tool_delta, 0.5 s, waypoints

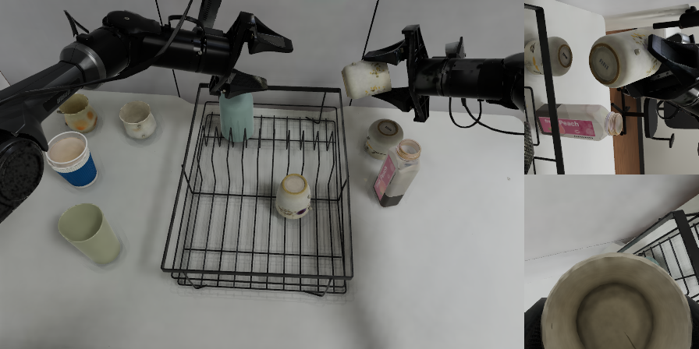R 198 473 515, -71 45 53, 33 89 -32, 63. L 15 428 488, 92 36 18, 38 -92 -9, 87. Camera 686, 0 84 55, 100 0 0

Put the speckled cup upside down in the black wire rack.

R469448522522489530489 L519517507471502496501
